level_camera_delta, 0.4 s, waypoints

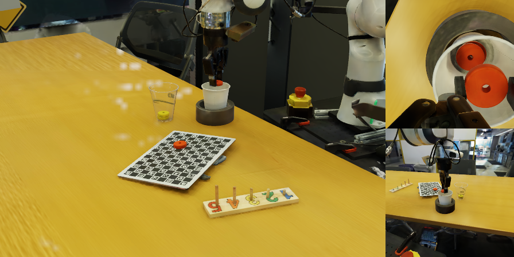R 72 488 1483, 3 100 1, -45 2 -89, 37. Camera 614, 0 40 92, 100 0 0

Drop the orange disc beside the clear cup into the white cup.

R501498503499501503463
